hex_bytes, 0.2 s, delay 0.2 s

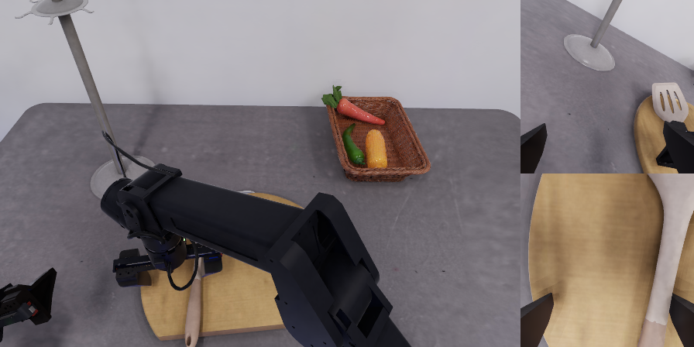R -147 591 333, -4 99 11, 98 2 18, 88. L -340 502 272, 16 30 94, 88 -48 0, 88. Camera 622, 0 71 71, 100 0 0

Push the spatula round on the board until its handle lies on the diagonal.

6B88E47D47BC7EA7F4000800800800800800800000
